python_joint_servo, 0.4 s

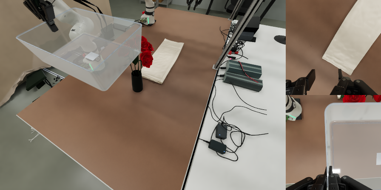R joints 24 -37 -45 -98 -23 75 -112, 289 -847 570, 7 4 -100, 100 0 7, 3. L joints -16 27 -20 -70 5 96 22, 589 177 372, -6 -4 -100, -80 -59 8, 50. Camera 821 -1088 779, -30 50 -81, 87 49 -2
right.servo_j([0.410, -0.651, -0.783, -1.714, -0.410, 1.317, -1.952])
right.gripper.move(0.003)
left.servo_j([-0.285, 0.474, -0.341, -1.216, 0.092, 1.674, 0.381])
left.gripper.move(0.050)

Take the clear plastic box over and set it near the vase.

right.servo_j([0.456, -0.600, -0.985, -1.801, -0.463, 1.535, -2.072])
right.gripper.move(0.000)
left.gripper.move(0.051)
